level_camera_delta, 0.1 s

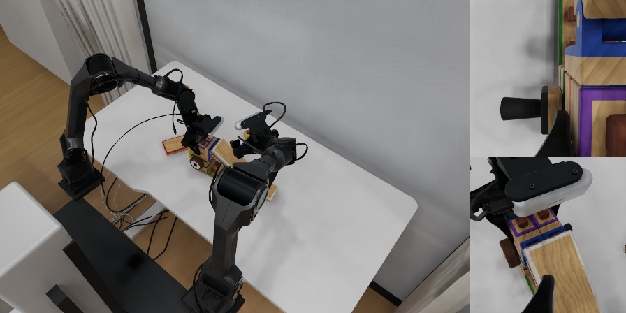R 31 915 775, -44 59 68, 84 0 54, 77. L -108 1064 871, 23 96 -13, -52 1 -85, 63. Camera 1182, 0 79 61, 100 0 0

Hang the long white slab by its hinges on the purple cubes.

R500500500500500500501 L499503500500500501459
